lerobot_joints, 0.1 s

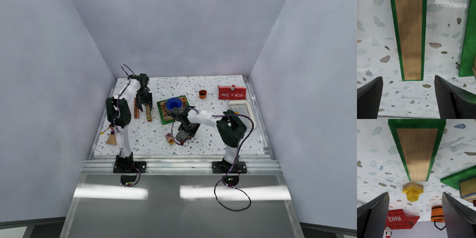R joints 52 102 73 -60 14 -99, 256 -92 72, 20 -13 -97, 49 87 -2, 57. L joints -11 124 110 -76 -1 -19, 381 227 89, 3 2 -100, 16 -99 -2, 55. Camera -208 -47 932, 51 5 -86, 1 -100 -5
{"right_j1.pos": 52.4, "right_j2.pos": 102.0, "right_j3.pos": 72.5, "right_j4.pos": -60.3, "right_j5.pos": 14.4, "right_j6.pos": -98.6, "right_grip.pos": 66, "left_j1.pos": -10.9, "left_j2.pos": 123.7, "left_j3.pos": 110.0, "left_j4.pos": -76.4, "left_j5.pos": -1.4, "left_j6.pos": -19.2, "left_grip.pos": 64}

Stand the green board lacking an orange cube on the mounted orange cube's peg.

{"right_j1.pos": 52.6, "right_j2.pos": 101.0, "right_j3.pos": 71.9, "right_j4.pos": -59.0, "right_j5.pos": 16.4, "right_j6.pos": -98.5, "right_grip.pos": 67, "left_j1.pos": -10.9, "left_j2.pos": 123.7, "left_j3.pos": 110.0, "left_j4.pos": -76.4, "left_j5.pos": -1.4, "left_j6.pos": -19.2, "left_grip.pos": 64}
